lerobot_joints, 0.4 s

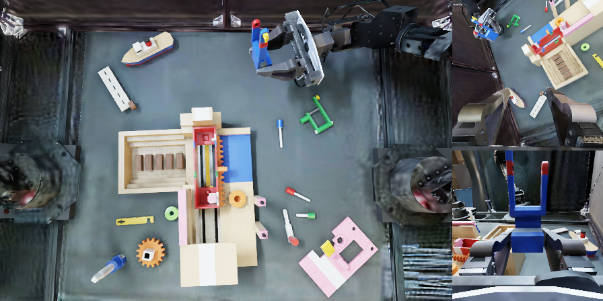R joints -58 19 27 100 78 49, 243 -69 199, -30 95 -4, 95 29 -10, 39. L joints 45 -42 9 -17 89 -110, 98 273 410, 16 -57 -81, -82 37 -43, 52. Camera 0 1 699, 12 0 -99, 1 -100 0
{"right_j1.pos": -57.9, "right_j2.pos": 19.3, "right_j3.pos": 26.6, "right_j4.pos": 100.2, "right_j5.pos": 78.2, "right_j6.pos": 49.0, "right_grip.pos": 64, "left_j1.pos": 45.1, "left_j2.pos": -41.8, "left_j3.pos": 9.4, "left_j4.pos": -17.0, "left_j5.pos": 89.3, "left_j6.pos": -110.4, "left_grip.pos": 84}

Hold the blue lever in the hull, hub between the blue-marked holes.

{"right_j1.pos": -58.5, "right_j2.pos": 23.7, "right_j3.pos": 27.9, "right_j4.pos": 102.2, "right_j5.pos": 79.6, "right_j6.pos": 43.7, "right_grip.pos": 0, "left_j1.pos": 44.2, "left_j2.pos": -40.0, "left_j3.pos": 9.5, "left_j4.pos": -17.1, "left_j5.pos": 89.8, "left_j6.pos": -109.9, "left_grip.pos": 83}
